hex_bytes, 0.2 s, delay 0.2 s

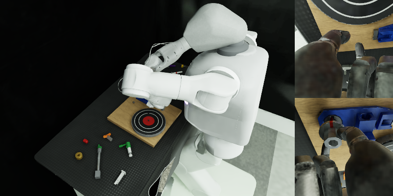R -33 1006 1053, -2 100 0, 99 2 15, 26, tips -42 -79 196, -39 -113 195, -21 -77 97, -3 -80 91, 17 -87 79. L 97 978 890, -11 99 2, -4 -2 100, 19, tips -42 87 193, -41 112 193, -20 80 100, 0 82 92, 19 85 84. Camera 1086, 1 71 70, 100 -1 0

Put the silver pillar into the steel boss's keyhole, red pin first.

8007FC830800800800FFF800800800800800800800800800800800800800800800800800800800800800CDE800800800800800800800800800800800800800800800
